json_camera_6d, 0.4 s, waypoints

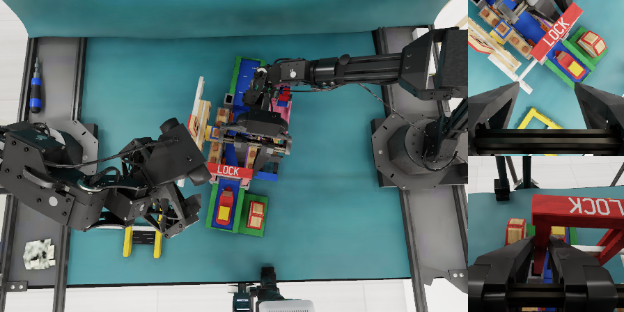R 28 38 643, -18 95 24, -98 -17 -4, 13. L -84 43 515, 39 -5 92, 53 83 -18, 61. Camera 800, 0 -21 -98
{"right": {"position": [0.028, 0.038, 0.643], "rotation": [-0.002, 0.245, -0.969, -0.984, -0.172, -0.042], "gripper": 0.013}, "left": {"position": [-0.084, 0.043, 0.515], "rotation": [0.749, -0.561, -0.352, 0.534, 0.826, -0.181], "gripper": 0.061}}

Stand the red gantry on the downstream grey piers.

{"right": {"position": [0.030, 0.038, 0.655], "rotation": [-0.019, 0.233, -0.972, -0.984, -0.177, -0.023], "gripper": 0.000}, "left": {"position": [-0.084, 0.043, 0.515], "rotation": [0.749, -0.561, -0.353, 0.533, 0.826, -0.181], "gripper": 0.062}}
